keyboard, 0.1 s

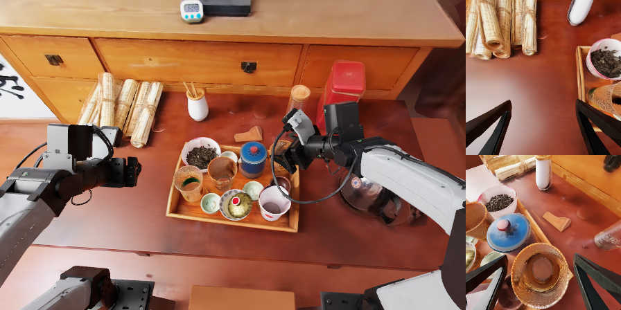R 133 578 388, -60 65 47, 63 2 78, 90. L -286 553 312, 5 80 60, 100 0 -8, 88. Camera 709, -1 85 53, 100 1 0

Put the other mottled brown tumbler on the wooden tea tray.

R> d7 r8 s2 e2 x1
